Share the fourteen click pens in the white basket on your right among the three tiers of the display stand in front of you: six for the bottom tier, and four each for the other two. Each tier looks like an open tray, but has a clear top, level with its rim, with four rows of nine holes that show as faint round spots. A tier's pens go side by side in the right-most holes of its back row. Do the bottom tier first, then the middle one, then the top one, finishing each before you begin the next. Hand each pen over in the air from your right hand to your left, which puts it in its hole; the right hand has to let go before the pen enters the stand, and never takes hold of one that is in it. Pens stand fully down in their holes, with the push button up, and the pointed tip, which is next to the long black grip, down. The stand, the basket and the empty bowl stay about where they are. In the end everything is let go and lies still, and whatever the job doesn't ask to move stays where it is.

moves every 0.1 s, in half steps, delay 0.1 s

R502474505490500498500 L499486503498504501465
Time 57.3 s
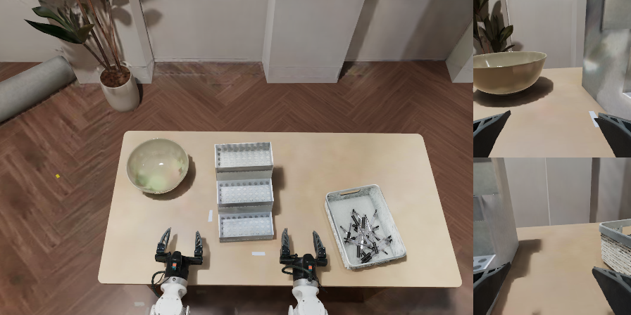C560 R554810356503515599600507496085e549785212 L458811355507516598600503492085e451783214

R505446511479500496500 L498472505495510502465
R516418521483500496500 L495462509496510502478
R525418528489500496500 L495462509498508501495
R531424530489500496500 L498464510496508502500
R553424536485500496500 L503452512496510502500
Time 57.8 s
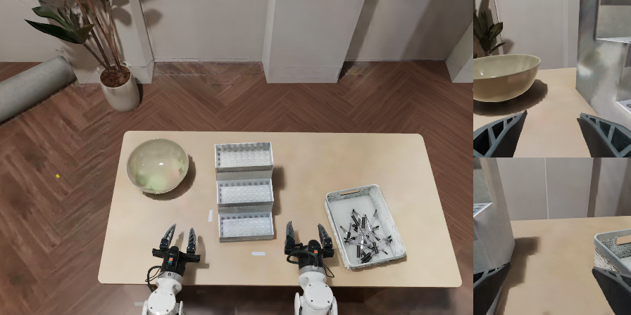C560 R557799359503532595600504495085e551785218 L458806356515520597599503484051e448784215

R578422542482500495500 L506436515496512502500
R590434535484502494500 L510436513498510501500
R583454525487502495500 L512442512499508503500
R570474515488500497500 L516456511498508501500
R572486505485500496500 L525448511498510501500
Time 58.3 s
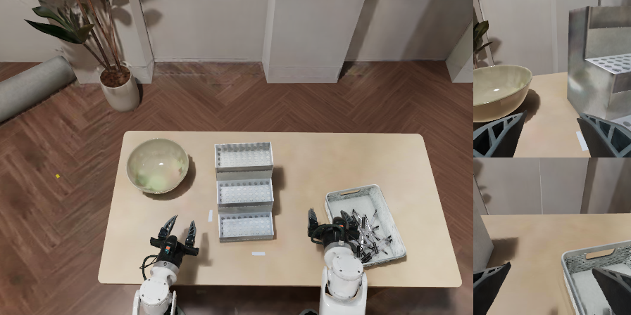C560 R574788365504547588600501495085e564785234 L461793359523525594597503476051e444784219

R577494497480500494500 L533444510496512502500
R553496496487500495500e644444500 L524458509501508502500
R558506488478500490500e657420499 L527460508500508500500
R567510484475498489500 L538458507495510502500
R566502486475498489500 L549442511496512502500
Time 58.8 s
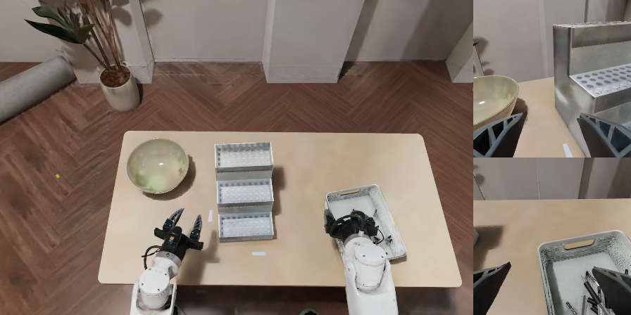C560 R586788364503560580600500496085e590773237 L467784361530529591595503468051e442785226

R554504485474500492500e595402517 L551444511498514501500
R549500487475498489500 L554450509498514501500
R546498491478498490500 L556452508498514501500
R536498493477498493500 L558454507496514502500
R534496492477498493500e543402533 L558456507496512502500
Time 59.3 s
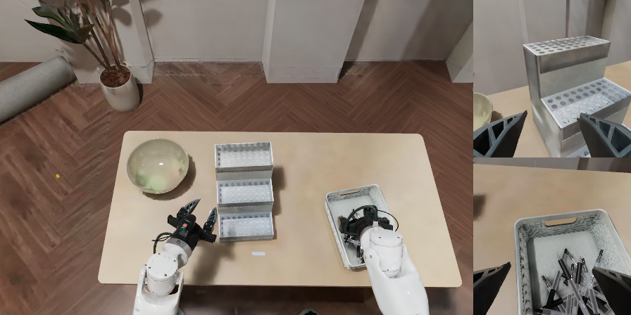C560 R595792360504577564600495499085e610752242 L480773363540534585590502457051e441785238

R533488496477500493500 L560456507498512501500
R535482500479500492500 L563460505498514501500
R528478505482498495500 L559466505496514502500
R527476508485500496500 L552472503498512501500
R522474510491500495500 L539478505498508501500
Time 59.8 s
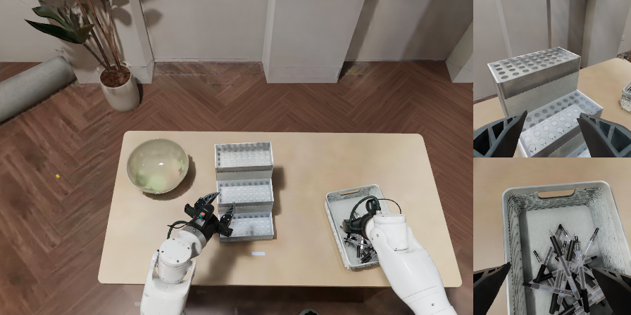C560 R600795356505590544600493503085e616731251 L494764364548537579585502448051e442784250

R516474512492498497500 L531486502498508501500
R513484505488498499500 L527488501496506502500
R514480507492500497500 L521490502495506502500e408462554
R509478511495500498500 L516494502496506506500e425464548
R503488507 L505496502501504506500
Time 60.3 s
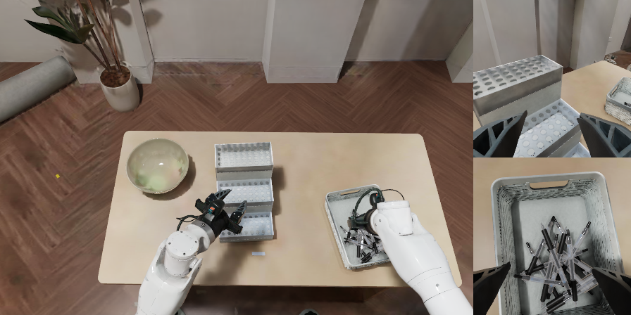C560 R603794356506594534600492505085e615717258 L502761364554538575582499442051e434780259

R505490507497498497500 L509496500499504503500
R504496500491498500500 L512496501498504501500
R508496499488498499500 L512494503498506501500
R509488505490498498500 L513496501498506501500
R505488507 L507498501
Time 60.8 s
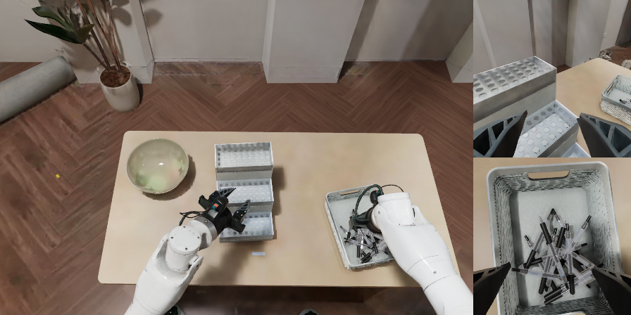C560 R604794355506596526599492507085e613709262 L505759364556540572579500439051e429776264

R505488507 Le484488509
R501494502e495486504 Le485490506
Re495488504
R501496502
hold
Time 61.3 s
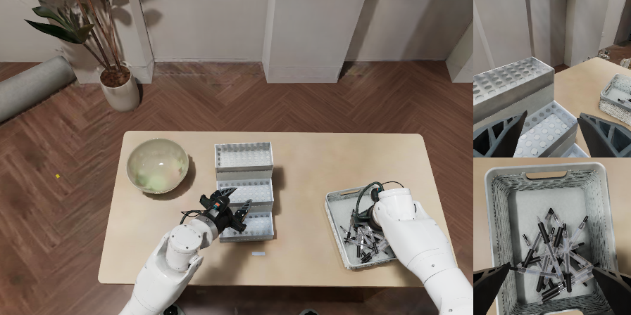C560 R605793355506597525599492507085e611705265 L506759364557540572579500438051e427775265

hold
hold
hold
hold
hold
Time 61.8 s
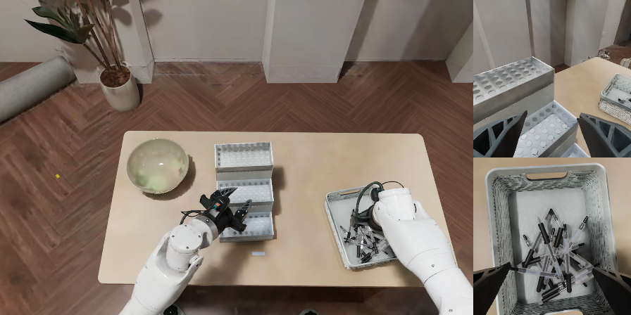C560 R605793355506597525599492507085e611705265 L506759364557540572578500438051e427775265

hold
R517522495499496503460
R536544488498492505460
R539542485497498503460
R534548487497498503466
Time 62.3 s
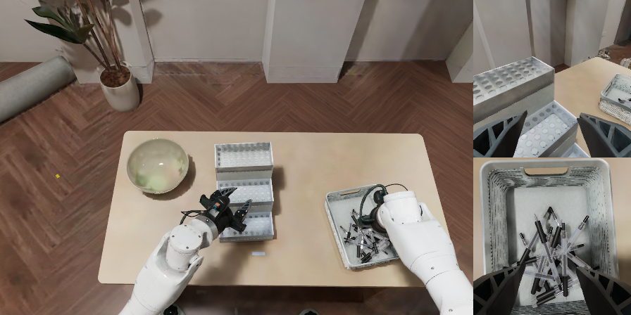C560 R608797355503597525599494511047e611706265 L506759364557540572579500438051e427775265

R533558494500494504478e490502517
R536566488497494503491e487504521
R529556496496492502500
R514556507498492505500
R507552501496494502500
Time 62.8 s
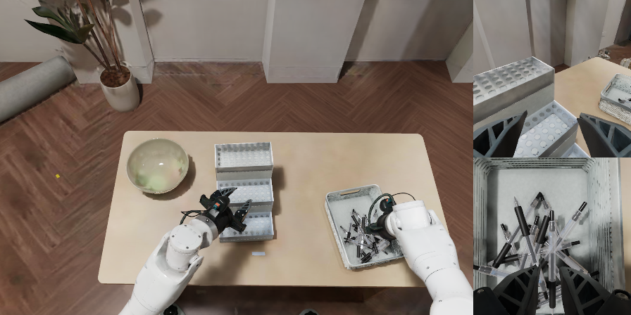C560 R614810354496597525599500517019e609709268 L506759364557540572579500438051e427775265

R506540499
R501528502
R501524502
R499516503
R499508503
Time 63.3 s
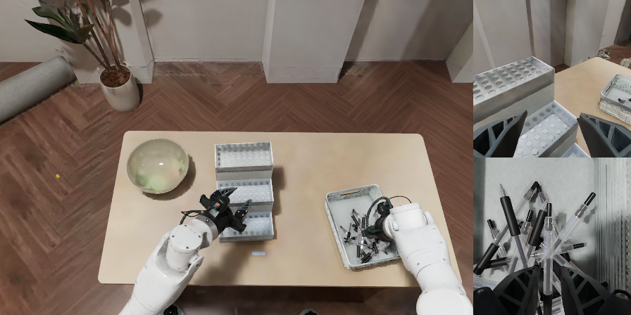C560 R615818355496597524598500519019e607713272 L506759364557540572579500438051e427775265

R499500503500502500481
R500498500500502500481
R500478500500500500492
R498456501500500500492e505468491
R498426505502500499492e507456486
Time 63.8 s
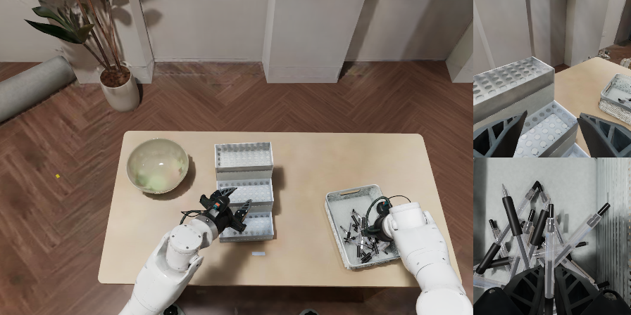C560 R615816355496597523598500518009e607712271 L506759364557540572579500438051e427774265

R497408508
R488394499508502488492
R483390481510506478492
R473424479511504484492
R479464487509502492492
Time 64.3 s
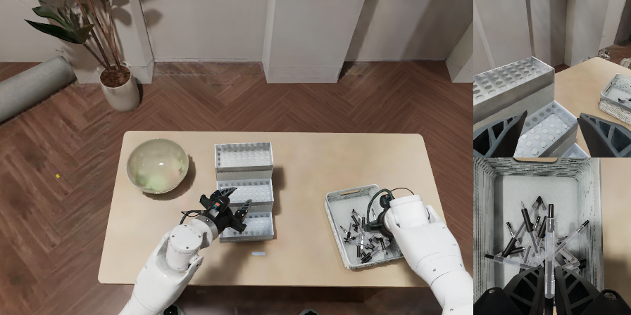C560 R613795352507596526598489515009e611701263 L506759364557540572579500438051e427774265

R488492483504502494492e502478486
R492494486502500495492e497472493
R496488491503500492492
R493488494504500494492
R493494488504502494492
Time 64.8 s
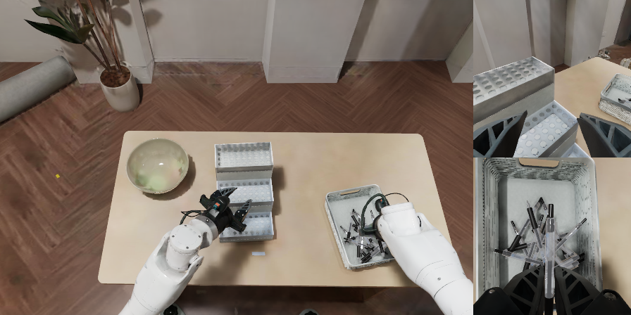C560 R610792348513595529597482514008e613697258 L506759364557540572579500438051e427774265

R495498489e495478498
R496500495e493478503
R503492503
R500494504
hold
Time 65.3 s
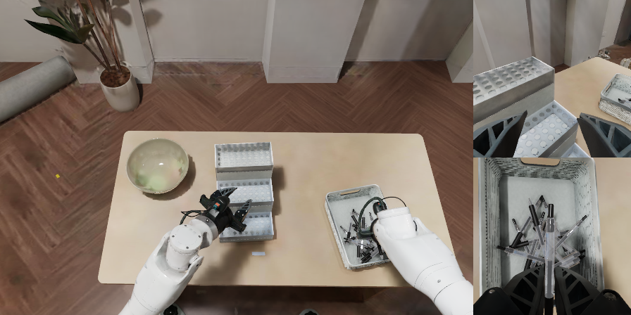C560 R609792347515594530597480512008e613695257 L506759364557540572579500438051e427774266

hold
hold
R489496505509494505492 L529496496497504499474
R476494510518488512492 L557494490495508498474
R471494508520488515492 L576494489494508496485e521486539
R472494506517490514492 L576496493495506498500e528486538
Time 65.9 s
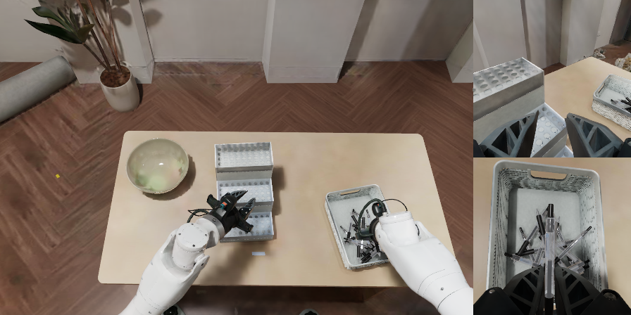C560 R606791349509592539597483517008e615697253 L512759363559542569577498436026e430774269

R475496507514492511492 L566496495497506499500
R467494510516490512492 L566498497497508497500
R456492515520486515492 L572504499494508496500
R470496507512492512492 L548500499495506498500e508482529
R470498507513492510492 L539500500497506499500e497476532
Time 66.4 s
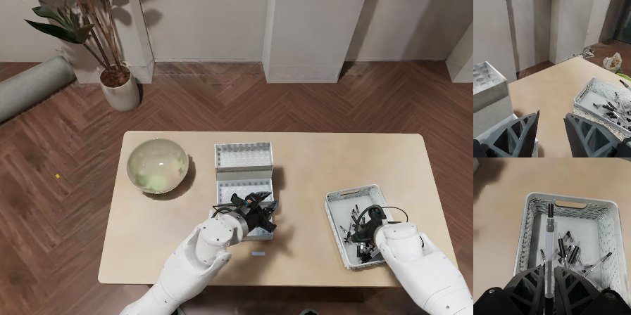C560 R597789352494585553597491524008e618701246 L529760362564543564573493432025e438772276

R454492516519488513492 L540502506498506501500
R443494514521486517492 L549506502493508499500
R446496515522488514492 L548504501492508497500
R446496515522488514492 L540504502494508496500e497470532
R443498514522486514493 L535504500494508496500e487464534
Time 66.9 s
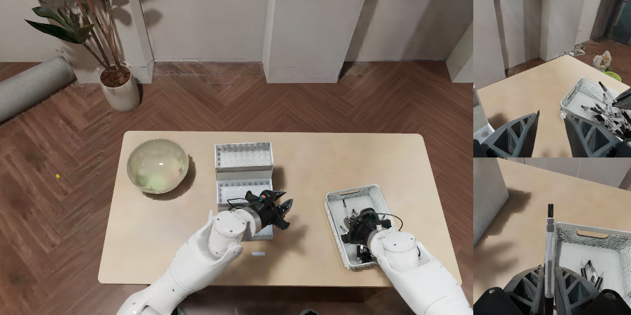C560 R585786357479572566594497533008e619705244 L540761363568545557569488428025e441767282

R445498513522486514492 L519504509496506502500
R444500512522486514492 L522502506496508500500
R443498514522486514493 L522502501494508496500
R443500514521488513493 L520502500492508497500e491470524
R467504506511492506493 L513500499496506500500e482468523
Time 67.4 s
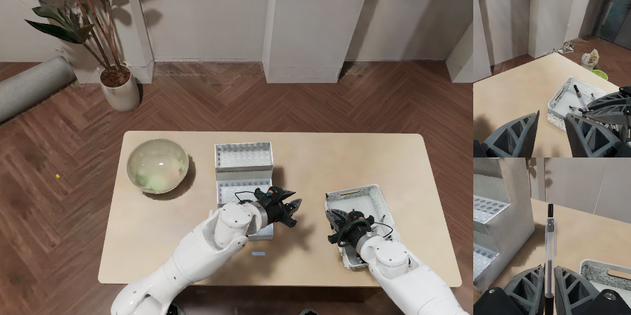C560 R571782363462551577590501544008e619707246 L546762363573547550563482425025e440762287

R473506503510492507492e499514512 L503498507501504502500
R470494511516492511492 L510502502497504499500
R470502507512494508492 L510504502495504498500
R475504502511492506492 L513500499495506498500e492472517
R478496505514492507492 L511500500497504499500e487468521
